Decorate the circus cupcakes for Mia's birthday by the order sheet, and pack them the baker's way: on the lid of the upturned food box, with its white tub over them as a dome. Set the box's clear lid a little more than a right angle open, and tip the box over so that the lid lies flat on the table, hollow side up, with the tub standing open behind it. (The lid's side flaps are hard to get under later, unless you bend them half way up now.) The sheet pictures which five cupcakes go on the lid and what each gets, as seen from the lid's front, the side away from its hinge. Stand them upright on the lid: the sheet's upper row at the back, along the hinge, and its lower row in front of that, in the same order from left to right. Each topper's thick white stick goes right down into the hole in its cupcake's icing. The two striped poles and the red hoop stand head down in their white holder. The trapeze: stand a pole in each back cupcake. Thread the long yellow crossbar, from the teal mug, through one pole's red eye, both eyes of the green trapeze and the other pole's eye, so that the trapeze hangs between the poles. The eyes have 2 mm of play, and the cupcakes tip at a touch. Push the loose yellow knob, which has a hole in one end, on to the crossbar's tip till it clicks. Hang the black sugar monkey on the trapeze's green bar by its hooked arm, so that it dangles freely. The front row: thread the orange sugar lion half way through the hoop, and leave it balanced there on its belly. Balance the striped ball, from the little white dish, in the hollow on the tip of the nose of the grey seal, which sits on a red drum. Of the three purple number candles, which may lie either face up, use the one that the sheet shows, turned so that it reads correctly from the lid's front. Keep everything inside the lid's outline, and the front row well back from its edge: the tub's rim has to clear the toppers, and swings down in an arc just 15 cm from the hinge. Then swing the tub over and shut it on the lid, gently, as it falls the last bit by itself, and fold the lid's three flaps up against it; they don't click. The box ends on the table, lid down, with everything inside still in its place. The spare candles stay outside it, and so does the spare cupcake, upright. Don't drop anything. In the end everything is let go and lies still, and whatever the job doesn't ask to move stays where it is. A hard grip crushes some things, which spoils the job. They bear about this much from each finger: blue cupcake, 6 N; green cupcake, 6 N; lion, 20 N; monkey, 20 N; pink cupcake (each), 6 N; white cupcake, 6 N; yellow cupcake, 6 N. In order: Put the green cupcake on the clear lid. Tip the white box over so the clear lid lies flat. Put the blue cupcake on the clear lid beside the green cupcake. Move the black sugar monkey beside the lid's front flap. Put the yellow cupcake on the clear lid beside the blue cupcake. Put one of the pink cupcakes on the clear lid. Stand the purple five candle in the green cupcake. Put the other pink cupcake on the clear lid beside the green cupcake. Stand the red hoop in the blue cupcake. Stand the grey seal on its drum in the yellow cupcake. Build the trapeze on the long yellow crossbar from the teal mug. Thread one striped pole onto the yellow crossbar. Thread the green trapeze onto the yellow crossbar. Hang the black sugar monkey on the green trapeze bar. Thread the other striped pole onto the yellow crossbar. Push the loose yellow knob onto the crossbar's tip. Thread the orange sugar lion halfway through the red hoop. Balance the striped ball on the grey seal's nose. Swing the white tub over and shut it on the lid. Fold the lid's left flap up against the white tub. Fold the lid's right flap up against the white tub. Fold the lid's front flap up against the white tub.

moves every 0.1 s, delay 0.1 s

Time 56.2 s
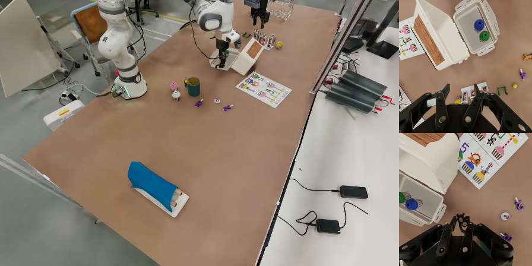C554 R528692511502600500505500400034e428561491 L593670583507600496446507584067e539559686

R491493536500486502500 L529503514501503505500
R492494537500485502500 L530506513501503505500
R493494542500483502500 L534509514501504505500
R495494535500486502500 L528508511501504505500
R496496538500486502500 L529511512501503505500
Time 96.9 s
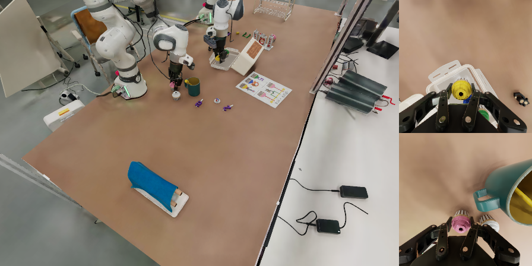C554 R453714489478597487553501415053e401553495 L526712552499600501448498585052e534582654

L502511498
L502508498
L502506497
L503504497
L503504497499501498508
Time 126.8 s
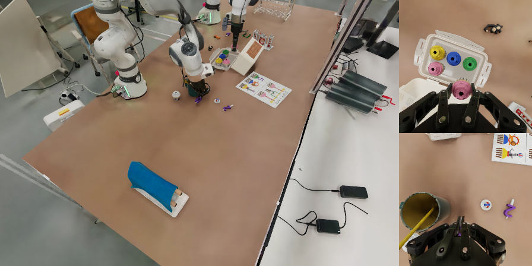C554 R497709464514596522584500446007e419557480 L554700568500600500516500599052e545570670

L500497501
L500498502
L500498502
L499498503
L499498503
L499498503
L500498503
L500498503
L498510503
L497521504
L497525503
L498529501
L499528499
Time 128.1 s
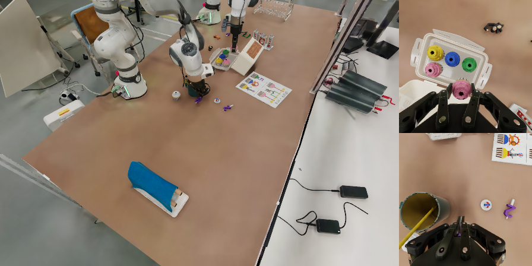C554 R497710464514596522584500446007e419558480 L553703569501600500516500599052e545570669

L500526498
L500521497
L500518497
L500516496
L500515496
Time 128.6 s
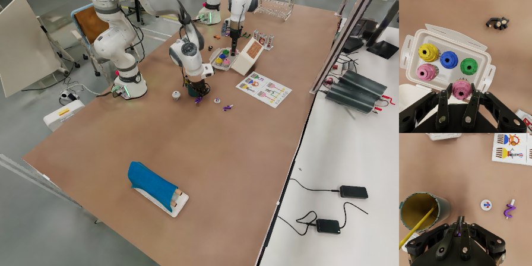C554 R497710464514596522584500446007e419558480 L553709570500600500516499599052e546573667

L500513496
L500514496
L500515496
L500514496
L500512496
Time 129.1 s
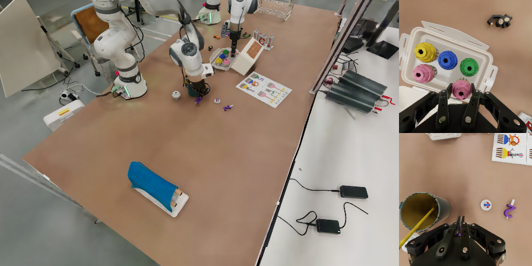C554 R497710464514596522584500446007e419558480 L553712570501600500516500599052e547574666

L500509496
L500507495
L501506495
L501506496500500501508
L501505496500500501508
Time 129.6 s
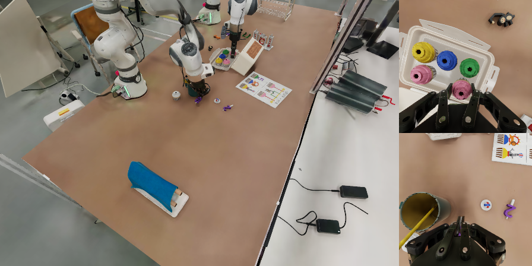C554 R497710464514596522584500446007e419558480 L553714570500600500516500599054e547575665

L501503497500500500505
L500502498
hold
hold
hold
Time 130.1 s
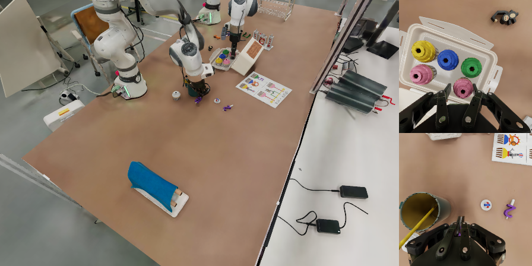C554 R497710464514596522584500446007e419558480 L553715569500600500516500599061e548576664

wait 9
L500502502
L500505503
L500505503
L500507503
L499509502
L499510502
L498510501
L498510501
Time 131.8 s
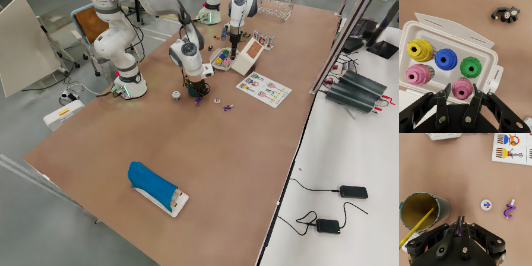C554 R497710464514596522584500446007e419558480 L553717569501600501516499599061e548577663

L498509501
L499507500
L499505500
L499504500
L499503500
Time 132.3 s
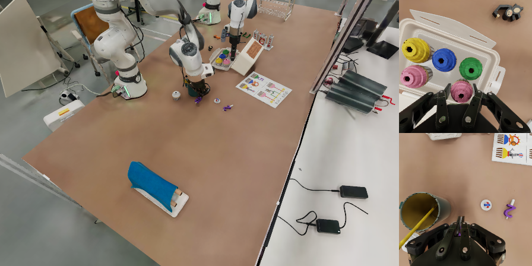C554 R497710464514596522584500446007e419558480 L553719570501600501516499599061e548578662

L499503500
L499503500
L499503500
L499503500
L499503500
L499502501
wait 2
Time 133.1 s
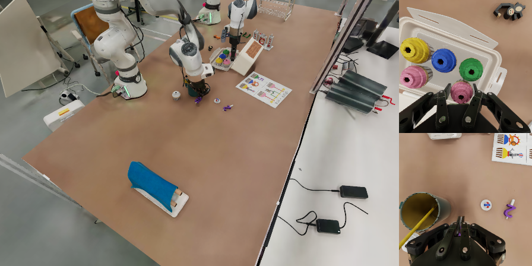C554 R498710464514596522584500446007e418557480 L553719569501600500516500599061e548578662

R502479503 L499489501
R504458505 L499478501
R506445509 L499471501
R505437511 L499464501
R503438512 L500461504
R499452510 L500465507
R502450514501508504493 L499457508498498501500
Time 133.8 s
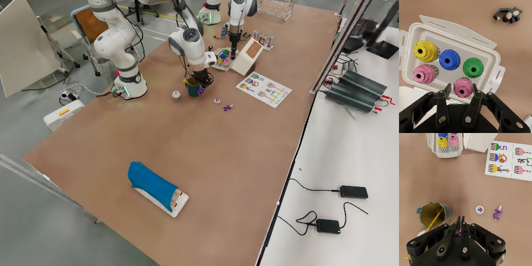C554 R502693466516596523585499447007e408554485 L553714567502600498516502599061e547575664

R505444519503515507493 L498448508495497501500
R509443522505521509493 L497432509489495501500
R512443522505524510493 L498418509483494500500
R512449522505526511493 L498410511480493500500
R506466514503519509493 L499432516486495499500
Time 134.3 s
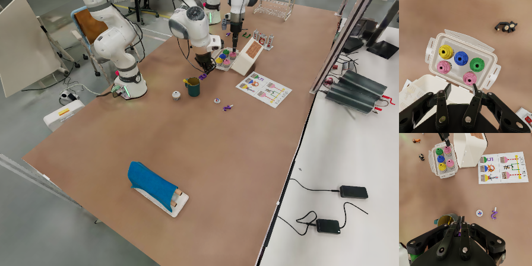C554 R506674474514595526572508431007e398552490 L553696564501599485511515598061e544567673

R507470513503519509493 L499433519487496498500
R506475512503518509493 L499440516488497499470
R507475513503519510493 L498440513487497499470
R508475513503518510493 L500441512487497499474
R505481509501514508493 L500455512491499498484
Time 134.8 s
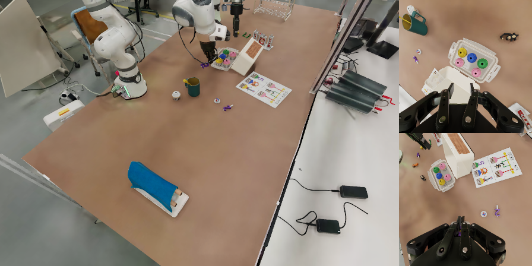C554 R511663481513595529554518418007e396552492 L552673564503594467503533594041e534557689

R506483509501514508493 L500456511491499498494
R506484510501515508493 L500455509490499499500
R508483512502516509493 L500450506487498499500
R507487509501513508493 L500459507490499499500
R509486511502514509493 L499458506488498499500
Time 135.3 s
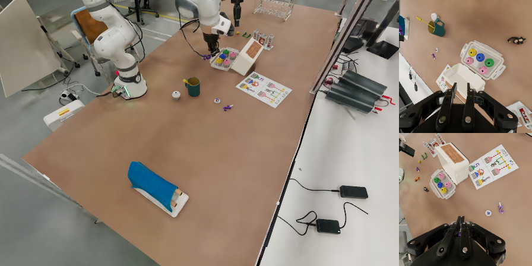C554 R514657486511594531537525411007e397552492 L553657564505588454498546589030e526553699

R511486513502517510493 L497456503486498499500
R512487514503517510493 L496456501485498499500
R516485518503520511493 L497460497482497500500
R519484522504523512493 L498463493479496500500
R522484526505525514493 L499476496485498500500
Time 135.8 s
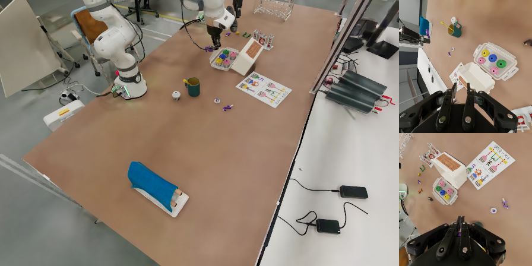C554 R518651492510594532517530406007e399552492 L553642561508577437492563577030e520552705

R524484529505526515493 L498488501492500499500
R525486530506526515493 L499494503497501499500
R526488530506527515493 L500495503
R526490531505527516493 L500496503
R526492532505527516493 L498496503
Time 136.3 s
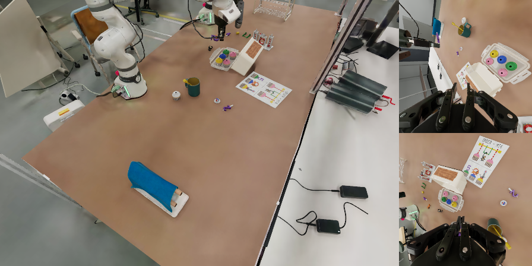C554 R526645502507593536483536408007e405553491 L553639560509571430489571570030e520552706

R526494533505527516493 L498496502
R526496532505526516493 L498496502
R525498531505526517493 L498497502
R524499531505526517493 L499499502
R524501530504526518493
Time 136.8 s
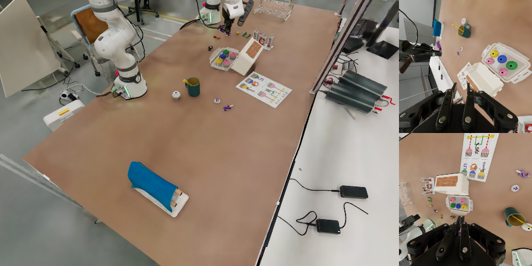C554 R534642514505592540450537422007e413555489 L553638560509570429491571569030e519552707

R523503530504526518493
R523505530503526518493
R522507529503526519493
R521509528502526519493
R521511526502525519493
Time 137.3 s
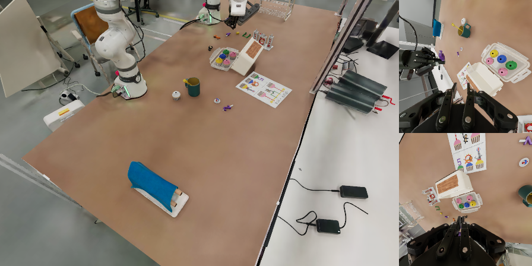C554 R542641526501589545422529445007e423558487 L553638561509570429491571570030e519552707

R520512525501525519493
R519514524501525519493
R517516523500525520493
R517517522500525520493
R515519520499519516493
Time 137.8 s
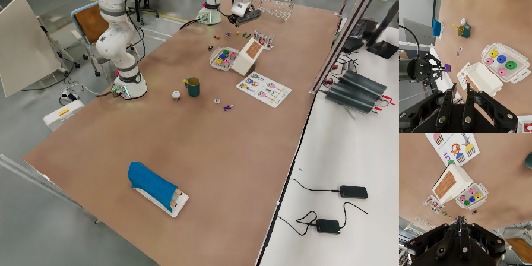C554 R548644536498587550405514472007e432563487 L553638561509570429491571570030e519552707

R513520517498512511493
R511520513498508508493
R510518510497505506493
R509516507496505504493
R509515505496504503493
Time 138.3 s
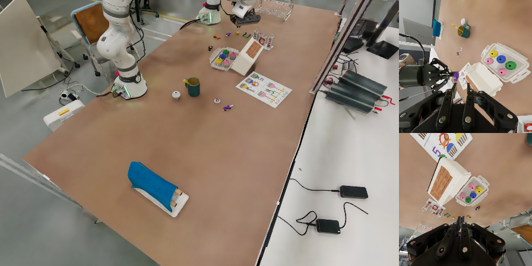C554 R551648543495585552401504484007e438567487 L553638561509570429491571570030e519552707

R509514505496504503493
R509514504496504502493
R509515504496504502493
R508515503496504502493
R507513501496503502493
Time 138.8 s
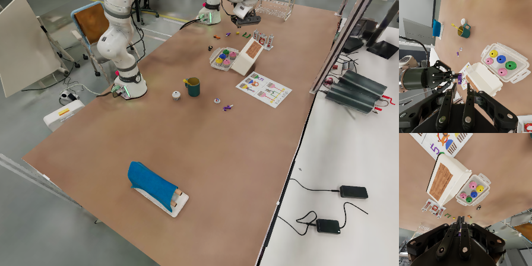C554 R553650546494585552401502485007e441568488 L553638561509570429491571570030e519552707

R506511499496503502493
R505510498496503501493
R505510497496503501493
R504510497496503501493
R503508498496502501493
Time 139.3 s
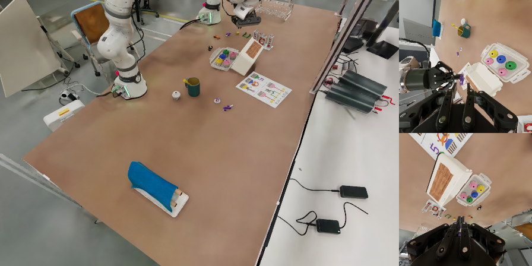C554 R553652546494585552401502486007e442569488 L553638561509570429491571570030e519552707

R502506499497501501493
R502503500
hold
hold
hold
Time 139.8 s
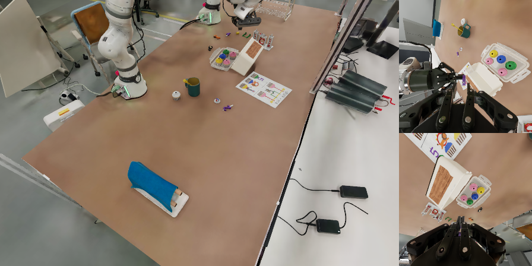C554 R554654546494587549401500488007e443570489 L553638561509570429491571570030e519552707

hold
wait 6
L501506496499500500500
L502512492498500500500
L502513492
L502515488
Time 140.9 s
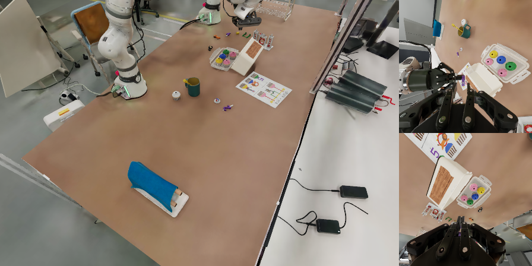C554 R555653546494587549401500488007e443570489 L552639561508570429490571570030e520552707

L503514486
L504513485
L505509487
L505508487
L505508488
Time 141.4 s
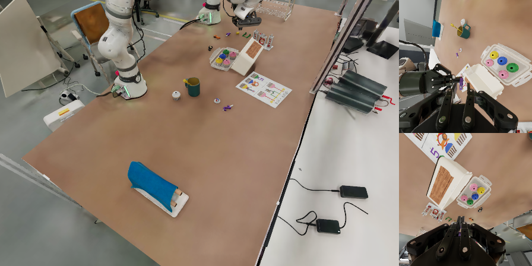C554 R555653546494587549401500488007e443570489 L552643558507570429490571570030e522553702

L505508488
L504509488
L504508489
L504506491
L504504493
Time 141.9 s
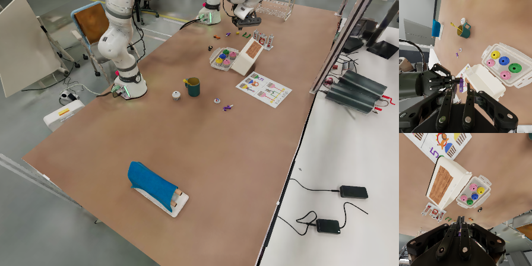C554 R554654546494587549401500488007e443570489 L553645556506570429490571570030e523553699

L504503494
L504502495498500498500
L503502496
L501502497
L501500498
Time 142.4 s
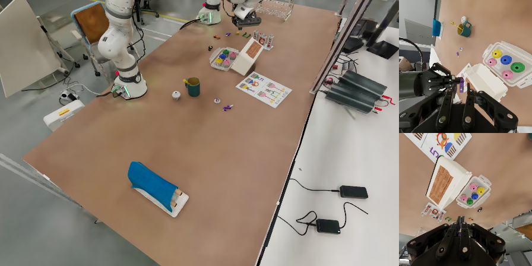C554 R554653546494587549401500488007e443570489 L553646554507569428491572569030e524554697

hold
hold
hold
hold
hold
